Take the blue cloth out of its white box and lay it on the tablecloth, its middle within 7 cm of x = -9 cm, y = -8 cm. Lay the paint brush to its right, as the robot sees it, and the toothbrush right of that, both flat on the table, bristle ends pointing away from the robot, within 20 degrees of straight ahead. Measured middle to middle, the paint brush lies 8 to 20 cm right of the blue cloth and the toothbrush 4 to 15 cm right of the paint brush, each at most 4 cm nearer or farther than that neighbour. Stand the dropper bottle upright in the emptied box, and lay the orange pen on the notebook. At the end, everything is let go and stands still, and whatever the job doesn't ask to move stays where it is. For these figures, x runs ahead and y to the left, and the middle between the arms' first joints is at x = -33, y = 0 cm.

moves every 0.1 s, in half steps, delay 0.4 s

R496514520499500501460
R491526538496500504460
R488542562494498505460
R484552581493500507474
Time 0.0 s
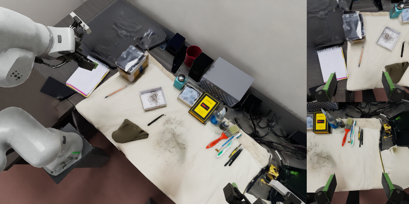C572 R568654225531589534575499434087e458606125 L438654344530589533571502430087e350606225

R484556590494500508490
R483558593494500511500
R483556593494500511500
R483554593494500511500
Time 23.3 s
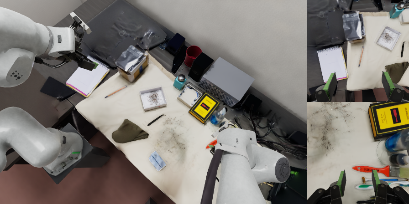C572 R572718272477591533579497562054e517584190 L438654344530589533571502430087e350606225

R582546534500504508500
R573550531500504508500
R570552531498504507500
R566552526498502507500
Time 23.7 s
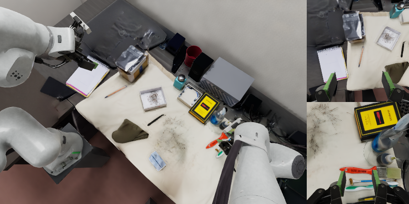C572 R582718278474589538580498560054e523588196 L438654344530589533571502430087e350606225

R560552522497502505500
R546548515497502505500
R538548512
R533546510
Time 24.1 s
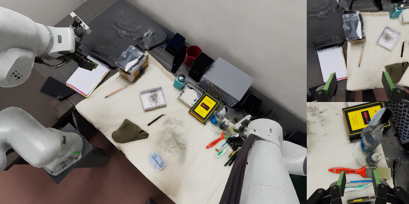C572 R590719282472587541581498558054e529592201 L438654344530589533571502430087e350606225

R532546509
R534548508
R532550506
R532552506
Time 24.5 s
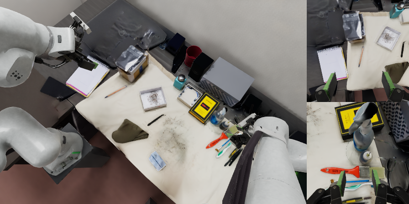C572 R594721285471586542582499558054e532595204 L438654344530589533571502430087e350606225

R528548504
R524544503
R521542500
R517540498
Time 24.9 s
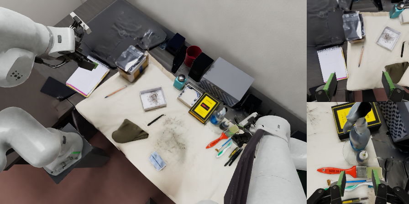C572 R597722286471586542582499558054e534596205 L438654344530589533571502430087e350606225

R517538498
R514538498
R511532498
R506522497
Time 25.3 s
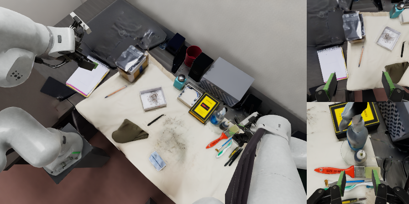C572 R598723287471586542582499558054e535598206 L438654344530589533571502430087e350606225

R501508499
hold
R496490498
R496490496
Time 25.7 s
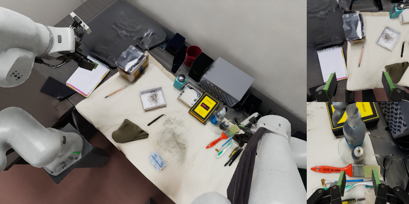C572 R600728286470586541582501557054e537600208 L438654344530589533571502430087e350606225

R495492494
R495492494
R495492494
R495494494
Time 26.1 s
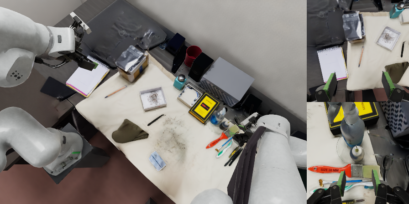C572 R600729287470586541582501557054e538602209 L438654344530589533571502430087e350606225

R493498493
R495502491
R495502491
R497502494
